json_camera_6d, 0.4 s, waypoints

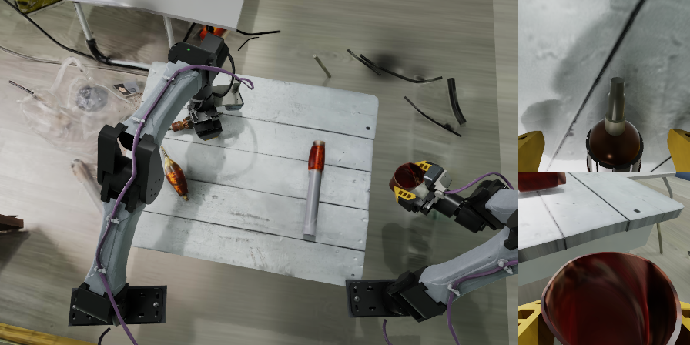R 369 15 910, -71 -52 48, 64 -75 13, 65. L -140 -142 928, -8 29 95, 33 91 -25, 85. Camera 874, 1 -27 -96
{"right": {"position": [0.369, 0.015, 0.910], "rotation": [-0.295, -0.396, -0.870, 0.644, -0.755, 0.126], "gripper": 0.065}, "left": {"position": [-0.140, -0.142, 0.928], "rotation": [0.941, -0.297, 0.165, 0.331, 0.910, -0.250], "gripper": 0.085}}

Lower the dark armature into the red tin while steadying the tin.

{"right": {"position": [0.356, 0.014, 0.856], "rotation": [-0.320, -0.442, -0.838, 0.606, -0.775, 0.177], "gripper": 0.024}, "left": {"position": [-0.140, -0.134, 0.933], "rotation": [0.941, -0.285, 0.183, 0.326, 0.909, -0.261], "gripper": 0.045}}
